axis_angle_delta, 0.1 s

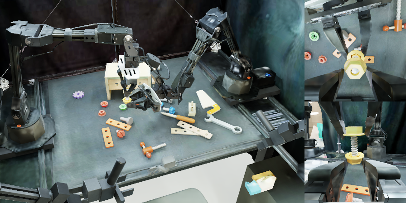R -86 85 150, -16 98 15, 99 16 0, 24. L -87 88 205, 4 5 -100, -100 7 -3, 33. Camera -948 278 831, 75 -26 -61, -32 -95 0

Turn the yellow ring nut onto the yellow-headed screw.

right position: 0.2 0.1 0.2; rotation: 0.93 0.10 -0.36 0.2; gripper: 1.4
left position: -0.1 -0.1 0.2; rotation: 0.01 0.05 -1.00 34.0; gripper: 0.0
